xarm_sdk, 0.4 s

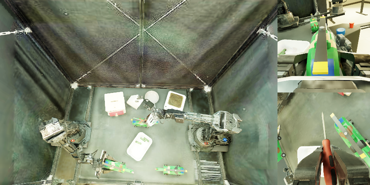R 74 -32 192, -2 68 -73, 72 -50 -49, 14. L -210 155 115, -18 -93 -32, -96 24 -16, 52. Camera -216 -3 1244, 43 1 -90, 3 -100 0
right.set_servo_cartesian([73.6, -32.2, 192.5, -146.2, -28.4, 37.5])
right.set_gripper_position(185)
left.set_servo_cartesian([-209.8, 154.7, 115.1, -153.4, -69.3, -129.2])
left.set_gripper_position(712)

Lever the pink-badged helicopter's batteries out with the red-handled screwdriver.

right.set_servo_cartesian([102.3, 11.1, 193.2, -152.0, -34.6, 36.0])
right.set_gripper_position(0)
left.set_servo_cartesian([-222.2, 191.7, 86.9, -170.1, -67.8, -113.7])
left.set_gripper_position(143)
